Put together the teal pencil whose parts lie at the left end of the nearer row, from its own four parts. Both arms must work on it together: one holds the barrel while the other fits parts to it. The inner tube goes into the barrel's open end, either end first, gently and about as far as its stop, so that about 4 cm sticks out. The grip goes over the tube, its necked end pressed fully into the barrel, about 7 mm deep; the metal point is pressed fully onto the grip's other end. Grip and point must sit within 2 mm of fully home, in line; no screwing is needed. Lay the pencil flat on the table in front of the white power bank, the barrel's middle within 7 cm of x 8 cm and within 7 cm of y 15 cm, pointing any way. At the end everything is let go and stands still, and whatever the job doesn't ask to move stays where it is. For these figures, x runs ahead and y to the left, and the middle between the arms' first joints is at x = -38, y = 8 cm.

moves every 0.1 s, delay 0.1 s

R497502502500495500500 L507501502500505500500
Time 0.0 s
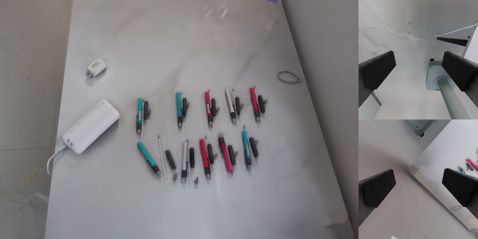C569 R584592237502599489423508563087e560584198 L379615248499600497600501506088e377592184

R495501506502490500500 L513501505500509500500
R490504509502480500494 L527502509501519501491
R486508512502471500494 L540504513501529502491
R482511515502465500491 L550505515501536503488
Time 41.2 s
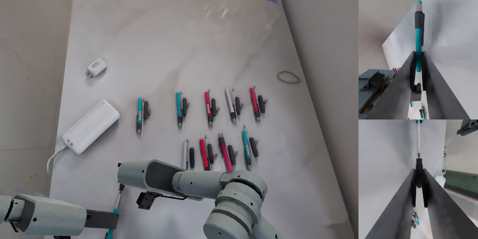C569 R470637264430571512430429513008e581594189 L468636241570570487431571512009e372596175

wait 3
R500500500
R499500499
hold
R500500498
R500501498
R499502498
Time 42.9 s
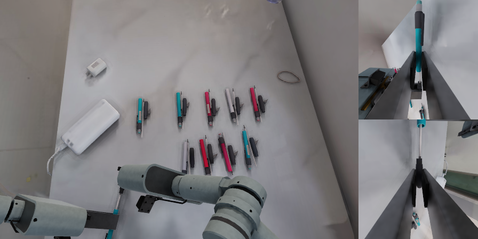C569 R470638263431571512430430513008e581594187 L468636240570570487431571512009e372596175

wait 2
R500500500
R500500502
R501500504
R502500507
R501500508
R501499509
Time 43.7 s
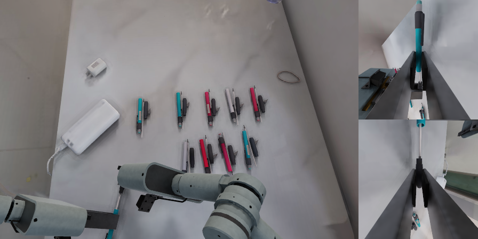C569 R470638263431571511430430513008e581594189 L468636240570570487431571512009e372596175

R501499511
R500498512
R500498508
R500498505
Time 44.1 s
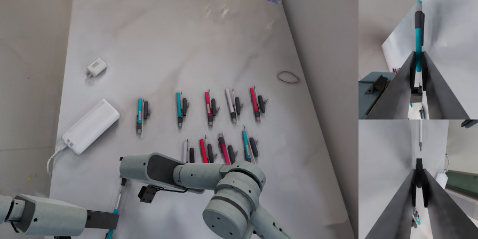C569 R471638268431571511430430513008e580592191 L468636240570570487431571512009e372596175

R500499500
R501499496
R501500497
R501500499
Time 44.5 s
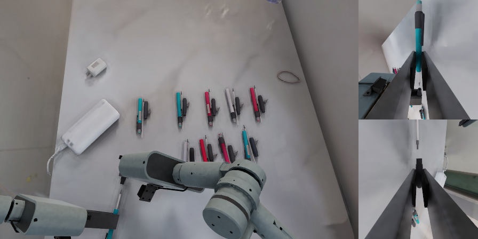C569 R470637268430571512430429513008e580592191 L468636240570570487431571512009e372596175

R501500499
hold
hold
hold
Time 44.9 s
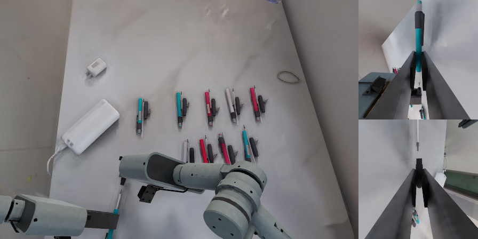C569 R471637267430571512430429513008e580592191 L468636240570570487431571512009e372596175

R500502500
R500503499
R500502498
R499502498
R499501498
R500499498
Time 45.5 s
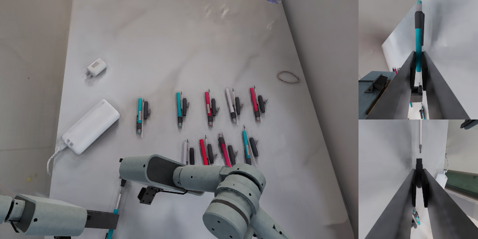C569 R471638267431571512430430513008e580593190 L468636240570570487431571512009e372596175

hold
R500499499
hold
R500499499
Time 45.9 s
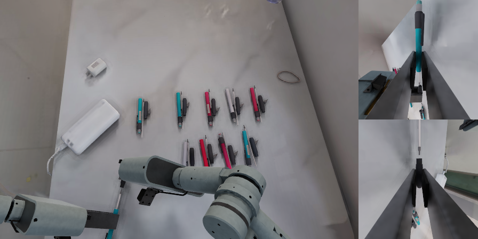C569 R470638266430571512430429513008e580593190 L468636240570570487431571512009e372596175

hold
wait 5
R500500499
R500499498
R500499497
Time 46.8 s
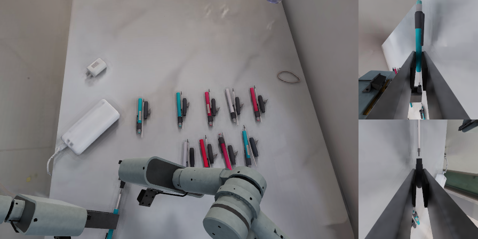C569 R470637266430571512430429513008e581593190 L468636241570570487431571512009e372596175

R500499497
R500500498
R500500498
R500500498
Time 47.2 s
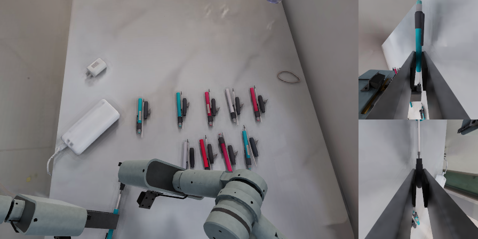C569 R470637265430571512430429513008e581594189 L468636241570570487431571512009e372596175

R499500498
hold
hold
hold
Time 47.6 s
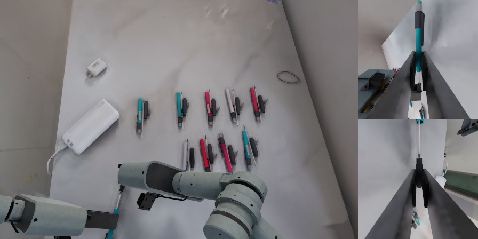C569 R470637264430571512430430513008e581594188 L468636241570570487431571512009e372596175

hold
R500499499
hold
R500500498
R500500498
R500500498
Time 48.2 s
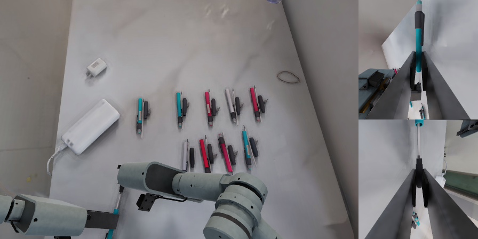C569 R470637263430571512430429513008e581594188 L468636241570570487431571512009e372596175

R500501498
R499501498
R500501499
R500501499
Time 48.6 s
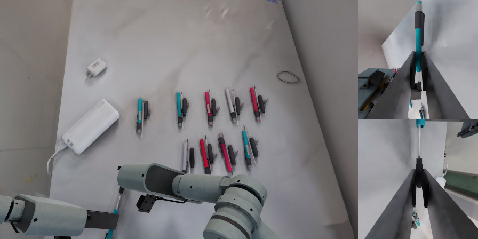C569 R470637263431571512430430513008e581594188 L468636240570570487431571512009e372596175

hold
R500500498
R500500497
R500500498
hold
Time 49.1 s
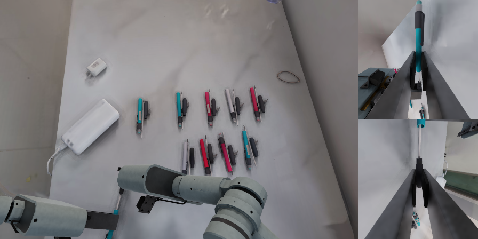C569 R470638263431571512430429513008e581594187 L468636240570570487431571512009e372596175

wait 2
R500500500
R500500502
R500500504
R501499506
R502499507
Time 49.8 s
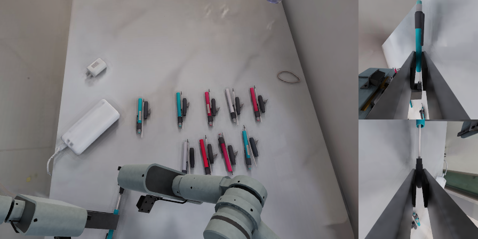C569 R470638263430571512430429513008e581594188 L468636240570570487431571512009e372596175

R502500507
R501500508
R500499509
R500498510
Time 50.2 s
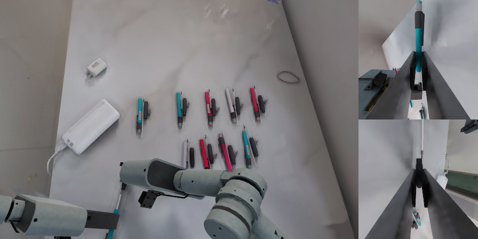C569 R471638265431571511430430513008e581593190 L468636240570570487431571512009e372596175

R500498511
R500499506
R501499501
R501499498
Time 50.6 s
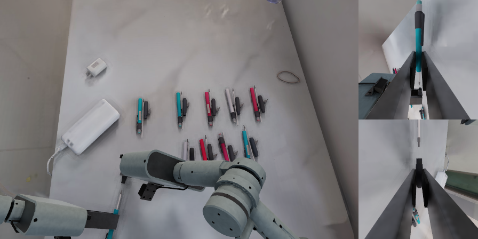C569 R471638268431571511430430513008e580592192 L468636240570570487431571512009e372596175

R501500497
R501500497
hold
hold
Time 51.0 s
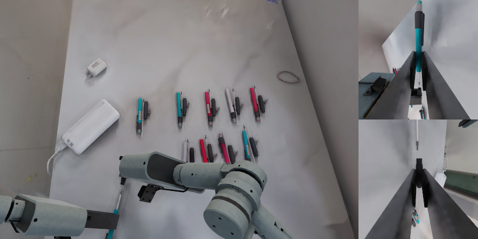C569 R471637268430571512430429513008e580592191 L468636240570570487431571512009e372596175

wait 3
R500501499
R500503498
R500503498
R500502498
R500500498
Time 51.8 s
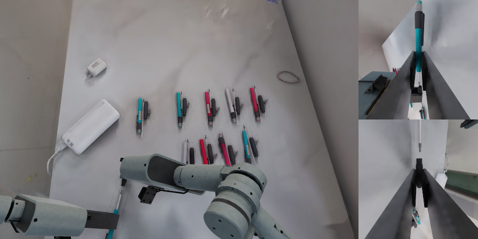C569 R471638267431571512430430513008e581593190 L468636240570570487431571512009e372596175

R500499498
R499499498
R499499498
hold
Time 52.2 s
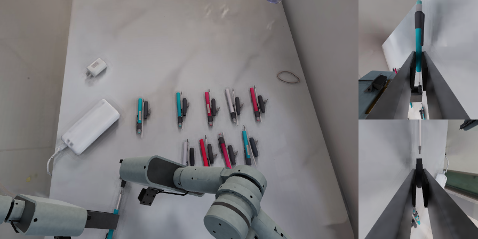C569 R471638266430571512430429513008e581593190 L468636240570570487431571512009e372596175

R500499499
hold
hold
hold
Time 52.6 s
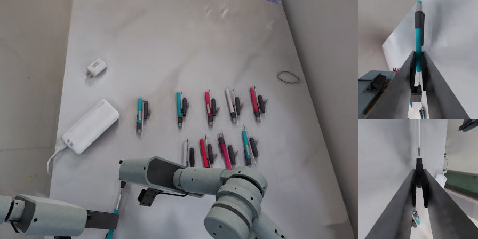C569 R471638266430571512430429513008e581593190 L468636240570570487431571512009e372596175

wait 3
R500499499
R500499498
R500499497
R500499497
R500500498
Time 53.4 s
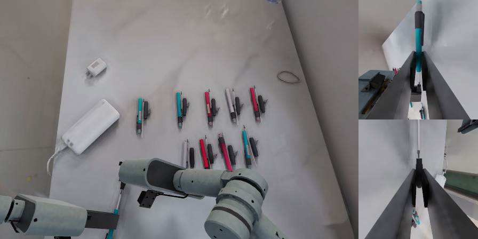C569 R471637265430571512430429513008e581593189 L468636240570570487431571512009e372596175

R500500498
R500500497
R499500497
hold
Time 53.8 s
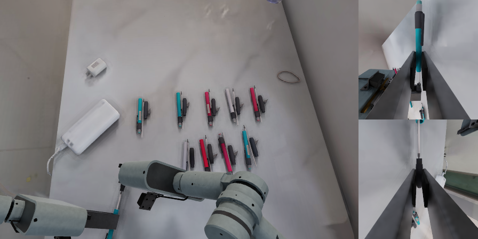C569 R471637264430571512430429513008e581594188 L468636240570570487431571512009e372596175

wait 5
R500500499
R500500498
hold
R500501499
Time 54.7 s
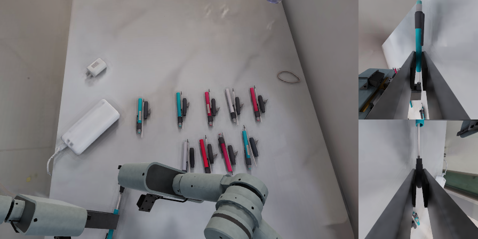C569 R470637263430571512430429513008e581594188 L468636240570570487431571512009e372596175

R500501499
R500501498
R500501498
R500501499
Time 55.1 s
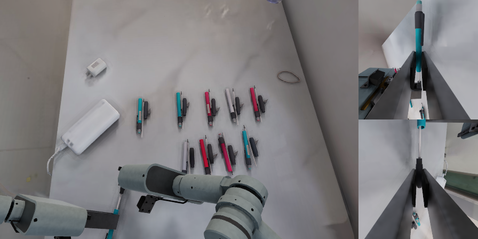C569 R471638263431571512430430513008e581594188 L468636240570570487431571512009e372596175

R500500499
R499500498
hold
hold
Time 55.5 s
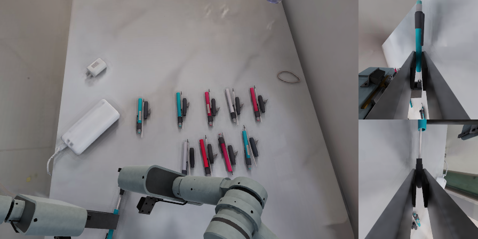C569 R470638262431571512430430513008e581594187 L468636240570570487431571512009e372596175

hold
hold
R500499498
R499498496
R498498492
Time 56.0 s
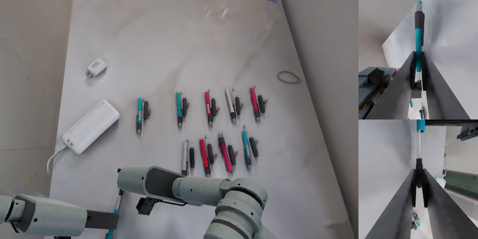C569 R470637262430571512430429513008e581595187 L468636240570570487431571512009e372596175

R497497488
R497498489
R497499491
R499500494
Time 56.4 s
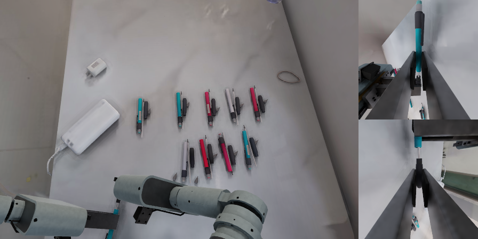C569 R469636258431571512430430513008e581596184 L468636240570570487431571512009e372596175

R500500497
hold
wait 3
R499500498
R499500497
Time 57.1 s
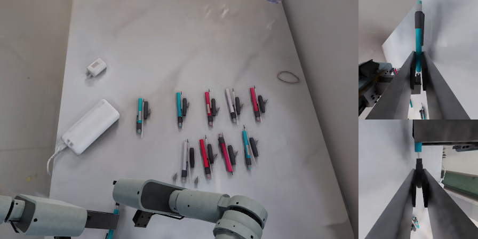C569 R469636256431571512430430513008e582596183 L468636240570570487431571512009e372596175

R500501498
R500500499
R500500498
R499500498
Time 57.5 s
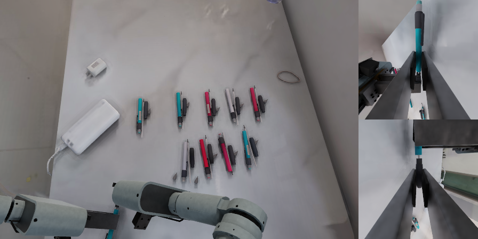C569 R469636255431571512430430513008e582597183 L468636240570570487431571512009e372596175

R499501498
R500500498
R500500498
R500500498
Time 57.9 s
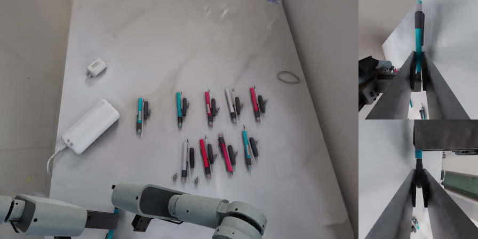C569 R469637254431571512430430513008e582597182 L468636240570570487431571512009e372596175

R500500498
R501501499
R501502499
R501502498
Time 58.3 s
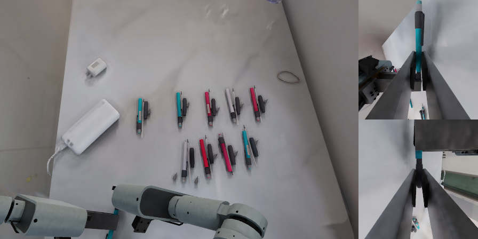C569 R469637254431571512430429513008e582597181 L468636240570570487431571512009e372596175

R500501498
R500500498
R500500498
R500500500
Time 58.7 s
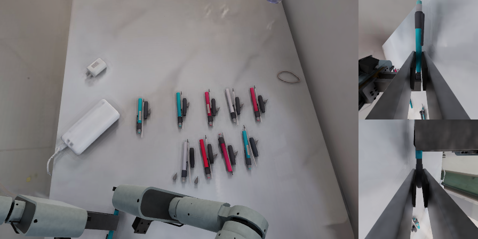C569 R469637254430571513431429513008e582597181 L468636240570570487431571512009e372596175

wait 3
R500500500
R500500502
R501500504
R501500506
R500499509
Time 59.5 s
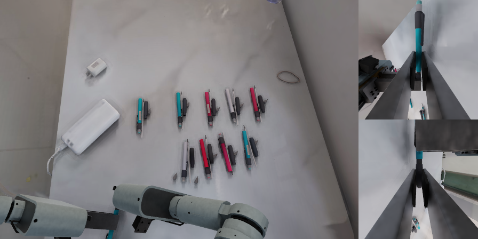C569 R469637254430571512431429513008e582597182 L468636240570570487431571512009e372596175

R499498510
R499499507
R500499504
R500499499
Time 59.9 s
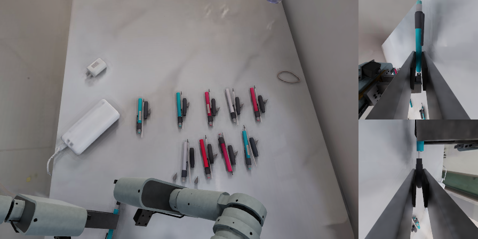C569 R469637257431571511430430513008e582596184 L468636240570570487431571512009e372596175

R500500496
R501501496
R500500498
hold
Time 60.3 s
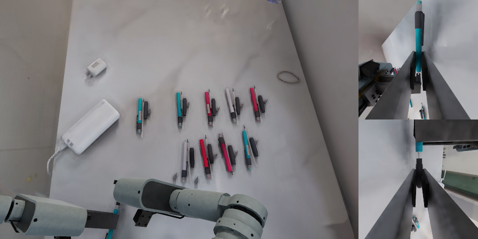C569 R469637257431571512430430513008e582596184 L468636240570570487431571512009e372596175

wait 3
R500500502
R499500503
R499499503
R499499502
R499499498
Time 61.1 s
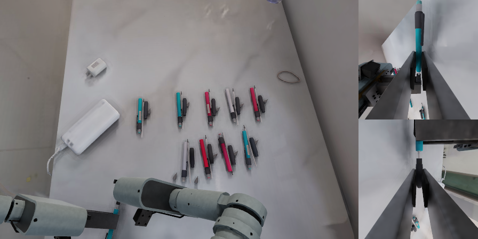C569 R469637257431571512430430513008e582596184 L468636240570570487431571512009e372596175

R500500495
R500501496
hold
hold
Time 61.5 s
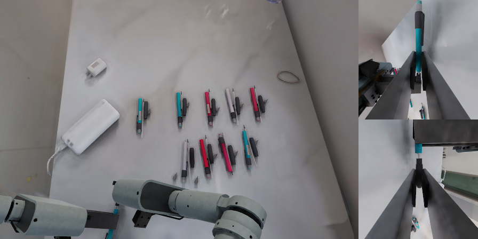C569 R469637256431571512430430513008e581596183 L468636240570570487431571512009e372596175

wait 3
R500500499
R500500498
R500500498
R500499497
R500500497
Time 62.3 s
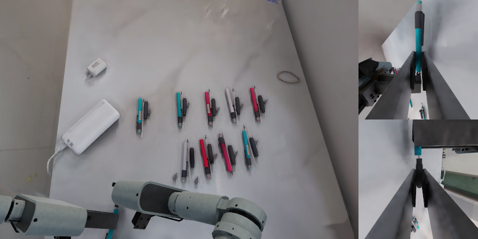C569 R469636255431571512430430513008e581597183 L468636240570570487431571512009e372596175

R499500498
R499500498
hold
R501501499
